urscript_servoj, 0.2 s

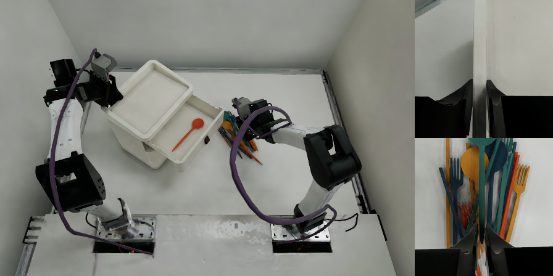R joints 25 100 53 -2 -7 -7, 369 -119 56, 54 36 -76, 56 -83 -1, 5. L joints 19 85 80 -40 43 34, 392 333 266, 71 -48 -52, -55 -83 2, 16. Camera -182 37 964, 50 -1 -87, 0 -100 2
servoj([0.4384, 1.7475, 0.9278, -0.0332, -0.1180, -0.1136]) # right
rq_move(240) # right
servoj([0.3330, 1.4915, 1.3946, -0.6998, 0.7494, 0.5992]) # left
rq_move(210) # left

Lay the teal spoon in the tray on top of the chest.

servoj([0.4806, 1.5927, 0.9979, -0.2458, 0.0383, 0.0624]) # right
rq_move(255) # right
rq_move(255) # left
